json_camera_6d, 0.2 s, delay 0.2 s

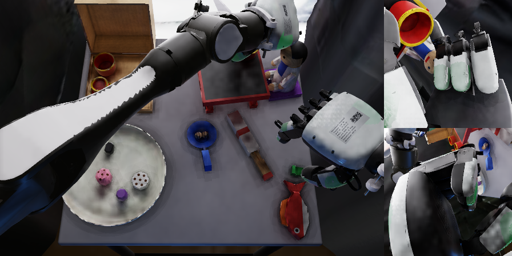R 170 42 611, -70 47 55, 55 83 -1, 49, tips 36 107 75, 38 33 82, 11 74 12, 24 73 -4, 37 72 -19. L 107 -160 731, 3 49 87, 87 -45 22, 44, tips 49 -108 61, 49 -39 65, 29 -76 1, 46 -71 -7, 57 -73 -27. Camera 702, 0 -41 -91
{"right": {"position": [0.170, 0.042, 0.611], "rotation": [0.461, -0.294, 0.837, 0.551, 0.835, -0.010], "gripper": 0.049, "thumb": [0.036, 0.107, 0.075], "index": [0.038, 0.033, 0.082], "middle": [0.011, 0.074, 0.012], "ring": [0.024, 0.073, -0.004], "little": [0.037, 0.072, -0.019]}, "left": {"position": [0.107, -0.160, 0.731], "rotation": [-0.496, -0.751, 0.437, 0.868, -0.447, 0.217], "gripper": 0.044, "thumb": [0.049, -0.108, 0.061], "index": [0.049, -0.039, 0.065], "middle": [0.029, -0.076, 0.001], "ring": [0.046, -0.071, -0.007], "little": [0.057, -0.073, -0.027]}}

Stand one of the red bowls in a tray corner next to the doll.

{"right": {"position": [0.170, 0.042, 0.611], "rotation": [0.461, -0.293, 0.837, 0.551, 0.835, -0.011], "gripper": 0.055, "thumb": [0.036, 0.107, 0.075], "index": [0.038, 0.034, 0.082], "middle": [0.011, 0.074, 0.012], "ring": [0.024, 0.073, -0.004], "little": [0.037, 0.072, -0.019]}, "left": {"position": [0.107, -0.159, 0.733], "rotation": [-0.499, -0.743, 0.446, 0.865, -0.451, 0.217], "gripper": 0.059, "thumb": [0.049, -0.111, 0.061], "index": [0.049, -0.036, 0.066], "middle": [0.029, -0.076, 0.001], "ring": [0.046, -0.071, -0.007], "little": [0.057, -0.073, -0.027]}}
